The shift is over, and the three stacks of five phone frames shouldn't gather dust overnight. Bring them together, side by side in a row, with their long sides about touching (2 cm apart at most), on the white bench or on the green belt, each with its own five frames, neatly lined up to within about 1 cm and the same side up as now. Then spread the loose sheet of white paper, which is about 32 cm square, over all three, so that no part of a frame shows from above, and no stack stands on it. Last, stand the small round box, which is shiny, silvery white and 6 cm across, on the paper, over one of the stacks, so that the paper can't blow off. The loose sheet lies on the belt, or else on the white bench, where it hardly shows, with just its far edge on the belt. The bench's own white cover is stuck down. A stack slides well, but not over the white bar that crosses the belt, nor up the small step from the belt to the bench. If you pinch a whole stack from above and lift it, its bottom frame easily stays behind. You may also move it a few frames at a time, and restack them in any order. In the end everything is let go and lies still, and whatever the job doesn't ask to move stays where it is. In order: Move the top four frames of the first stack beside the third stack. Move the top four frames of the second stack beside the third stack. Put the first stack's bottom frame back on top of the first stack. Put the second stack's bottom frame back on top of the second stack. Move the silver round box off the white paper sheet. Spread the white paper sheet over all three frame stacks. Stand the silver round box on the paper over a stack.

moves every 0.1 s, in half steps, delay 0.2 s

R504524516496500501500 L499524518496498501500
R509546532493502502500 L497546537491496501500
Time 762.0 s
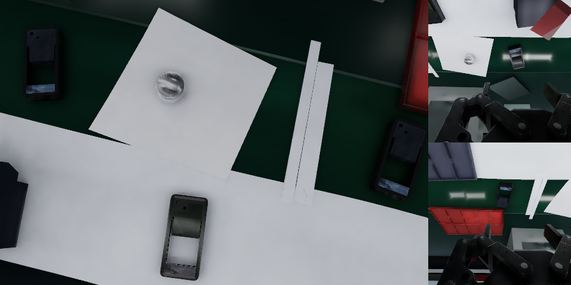C578 R587625232513587548403501523088e535583091 L410625277511588547403500524088e388582129

R512568550489504503500 L496568555487492500500
R511556545491504503500 L494558553489492501500
R512560550488504505500 L493562558489492501500
R512560556488504505500 L491562562489490501500
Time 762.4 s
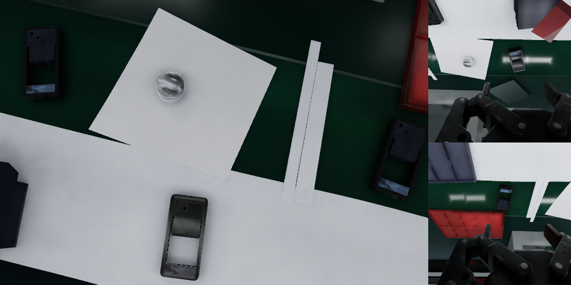C578 R588633235512589544403501524088e537579095 L410632281510590543403501523088e389577134

R512562562488506505500 L490562568489490501500
R507544552493504504500 L491544556491490501500
R506546556491504503500 L490546560489490501500
R507548561490504505500 L490548566489490503500
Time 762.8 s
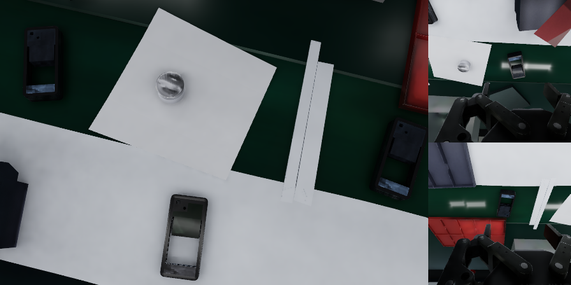C578 R590643241511592539403501525088e540570105 L410643287509592538402501520088e391568145

R507556565490506505500 L490556574487490502500
R506544556493506504500 L491544562491492501500
R507550561490506505500 L493550565489490501500
R506554562490506505500 L496554568489490501500
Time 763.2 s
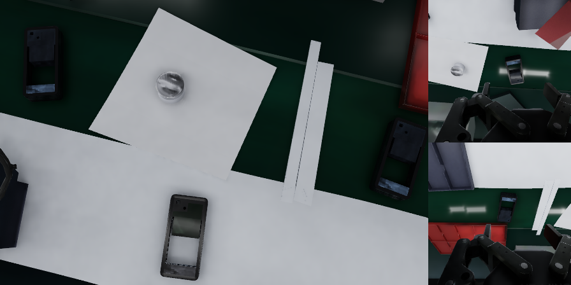C578 R592651247510594534403501526088e544563117 L409651294506594532401501517088e393562158

R506560569490506505500 L496560574488488498500
R503546557492506506500 L500544563492492500500
R504550562492506506500 L501550565490492499500
R505554564492506506500 L504554568490490499500
